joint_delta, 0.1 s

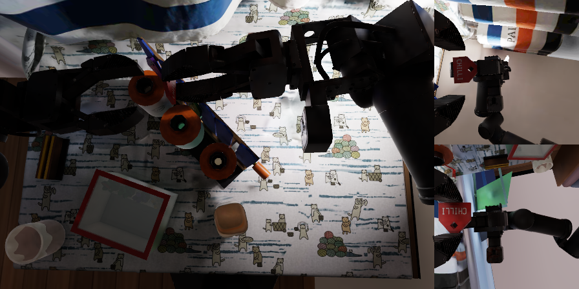R joints -16 -20 26 -88 33 -68 41, 304 93 325, -11 98 -15, 20 17 96, 42. L joints 20 47 -7 -102 50 -16 -71, 290 150 324, 12 -99 12, -98 -10 14, 63. Camera 157 24 691, 15 2 -99, 2 -100 -1

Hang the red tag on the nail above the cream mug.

R505520481490546463467458 L500500500500500500500501
